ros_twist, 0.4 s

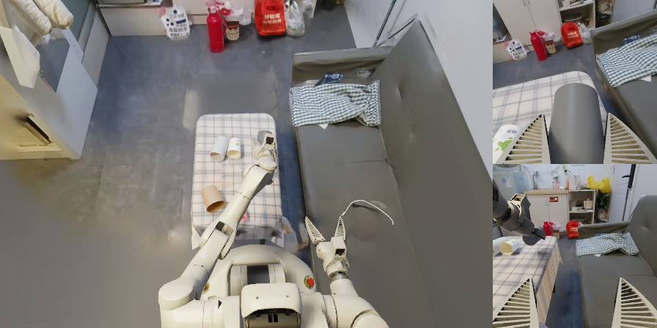R 339 -262 176, 93 -1 -37, -1 -100 -1, 119. L 758 -62 94, 78 -6 -63, -19 -97 -15, 90. Camera -22 60 1354, 47 -2 -88, -4 -100 0

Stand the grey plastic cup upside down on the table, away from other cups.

right_twist: {linear: {x: 0.000, y: 0.000, z: 0.000}, angular: {x: 0.00, y: 0.00, z: 0.00}}
right_gripper: {position: 0.119}
left_twist: {linear: {x: -0.036, y: 0.017, z: -0.009}, angular: {x: 0.55, y: 0.26, z: -0.64}}
left_gripper: {position: 0.079}
